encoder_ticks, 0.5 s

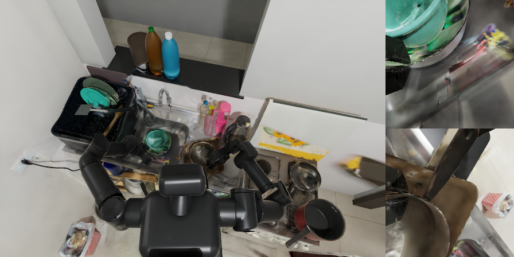R joints -13 -44 27 -106 17 -3 84, 334 -156 61, -16 47 -87, 86 50 11, 7. L joints 93 141 37 -80 -6 6 -14, 504 272 -68, 34 -13 -93, -60 74 -32, 4. Camera -113 -28 1323, 49 -2 -87, -1 -100 2
1900,1543,2355,839,2245,2018,3006,7,3102,3655,2471,1141,1983,2111,1891,4

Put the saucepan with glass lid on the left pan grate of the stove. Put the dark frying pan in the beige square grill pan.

1909,1483,2332,717,2193,2126,3010,0,2912,3574,2459,873,1947,2177,1768,0
